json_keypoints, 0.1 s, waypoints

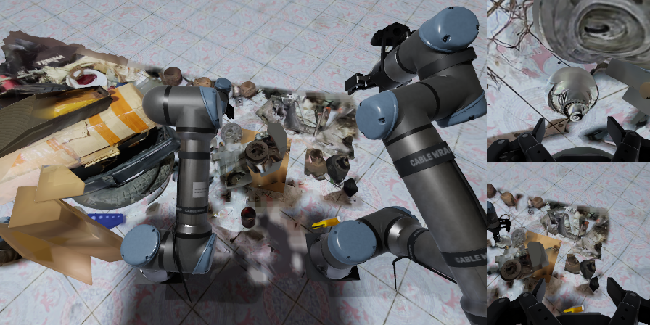R 376 -350 673, 46 2 -89, 3 -100 0, 88. L 675 198 117, -13 35 -93, -94 -34 0, 88. Camera -175 -6 1206, 51 1 -86, -1 -100 -2
{"right": {"points": [320.3, -352.0, 779.1, 373.9, -296.2, 672.7, 377.5, -403.8, 672.6]}, "left": {"points": [691.0, 155.7, 228.4, 624.6, 179.9, 117.5, 725.8, 216.3, 117.0]}}

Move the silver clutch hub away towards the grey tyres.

{"left": {"points": [691.3, 158.0, 210.5, 624.8, 181.5, 99.5, 725.8, 218.6, 99.0]}}
